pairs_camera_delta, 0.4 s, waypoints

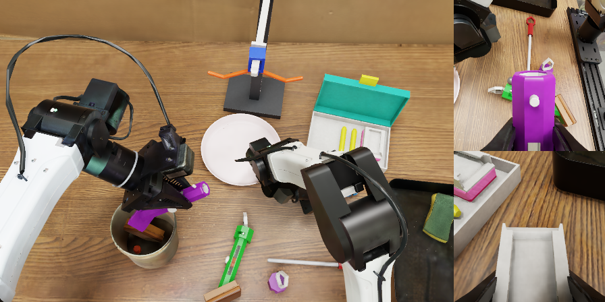R 238 80 916, 79 10 61, 24 86 -45, 45. L -68 73 670, 76 43 49, -2 77 -64, 24. Camera 867, 1 -46 -89

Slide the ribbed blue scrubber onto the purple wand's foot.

R: position x=+0 y=-10 z=-19 rotation rx=+0.3 ry=-0.1 rz=+0.1 grip=-45 | L: position x=-3 y=-1 z=+3 rotation rx=-6.2 ry=-2.0 rz=-3.6 grip=-24
